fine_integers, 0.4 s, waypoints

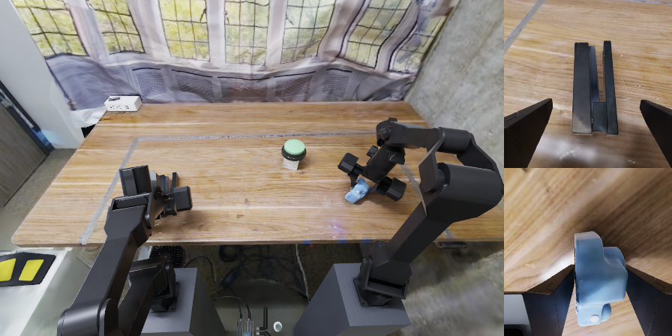R 290 -313 38, 14 8 -99, -60 -79 -15, 42. L 240 294 76, 73 13 -67, 18 -98 0, 86. Camera -173 39 629, 69 -1 -72, -2 -100 0
29038,-31259,3788,-28561,9703,-1673,4185,23983,29420,7581,-27920,-2459,-12472,8574

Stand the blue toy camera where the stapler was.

29009,-31162,3368,-28558,9722,-1655,4112,23980,29424,7568,-27920,-2459,-12473,8600
